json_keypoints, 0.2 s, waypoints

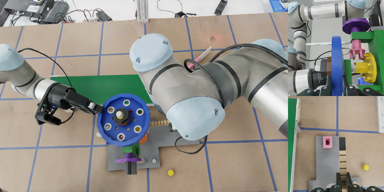R 341 -100 243, -14 -24 -96, -99 -3 15, 10. L 364 124 299, -40 -91 10, 1 -11 -99, 19. Camera 179 -22 807, 41 3 -91, -2 -100 -5
{"right": {"points": [358.5, -70.5, 357.7, 356.2, -99.4, 240.3, 326.5, -100.2, 245.0]}, "left": {"points": [411.3, 234.0, 287.8, 363.7, 122.4, 280.0, 363.5, 126.6, 318.7]}}

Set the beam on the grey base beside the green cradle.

{"right": {"points": [358.0, -71.5, 356.1, 352.8, -100.6, 239.4, 333.0, -101.2, 242.1]}, "left": {"points": [411.1, 234.1, 288.0, 363.5, 123.5, 289.4, 363.4, 125.6, 309.5]}}
